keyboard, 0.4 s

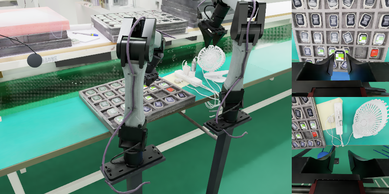R 317 340 1104, -21 91 36, 86 0 51, 47. L -12 481 933, -39 81 45, 79 5 61, 39. Camera 584, 0 50 86, 100 0 0

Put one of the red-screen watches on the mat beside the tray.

R> x1 L> a40 r1 s24 j2 x12
